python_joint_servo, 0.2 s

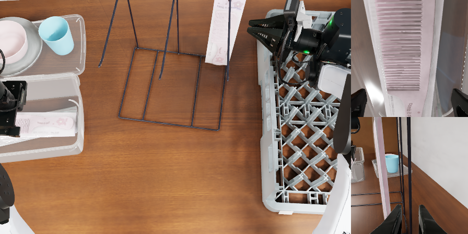R joints -11 134 81 52 -80 -2, 523 -181 173, 35 94 0, 94 -35 1, 17. L joints 18 116 89 -62 -1 -69, 367 370 79, 0 0 -100, 100 -6 0, 79. Camera 32 25 892, 36 -2 -93, -5 -100 0
right.servo_j([-0.191, 2.332, 1.409, 0.908, -1.403, -0.029])
right.gripper.move(0.017)
left.servo_j([0.322, 2.028, 1.561, -1.090, -0.011, -1.200])
left.gripper.move(0.079)

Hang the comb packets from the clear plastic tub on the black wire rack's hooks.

right.servo_j([-0.148, 2.336, 1.428, 0.868, -1.360, -0.064])
left.servo_j([0.324, 2.033, 1.532, -1.059, -0.009, -1.196])
left.gripper.move(0.078)
